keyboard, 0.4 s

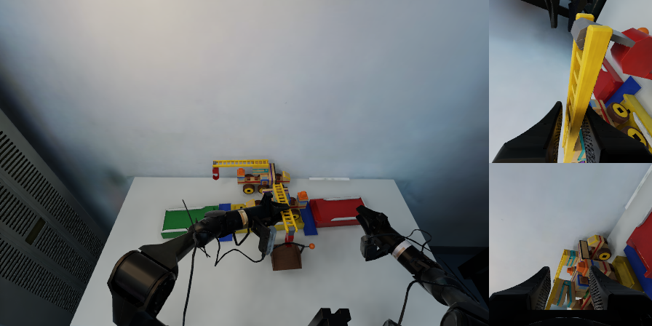R 347 656 417, -42 14 89, 26 97 -3, 40. L 114 646 425, 90 25 36, -13 93 -34, 19. Camera 872, -1 72 70, 100 1 0

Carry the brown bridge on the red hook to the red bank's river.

L> r1 x1
